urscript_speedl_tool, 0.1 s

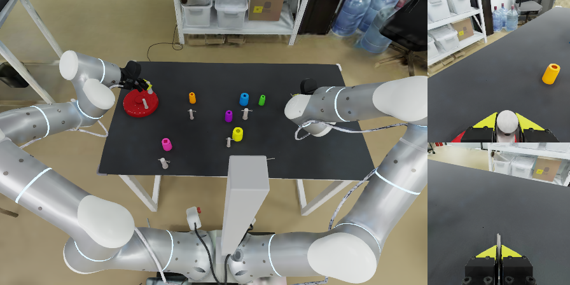R 388 921 784, -27 70 66, 93 0 38, 3. L -320 849 802, 52 74 43, 62 2 -78, 19. Camera 969, -1 87 50, 100 1 0

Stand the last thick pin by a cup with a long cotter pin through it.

speedl(in_tool([-0.043, -0.081, -0.038, 0.23, -0.07, -0.19]), a=5) # right
rq_move(255) # right
speedl(in_tool([0.037, 0.140, 0.014, -0.15, 0.05, 0.12]), a=5) # left
rq_move(255) # left
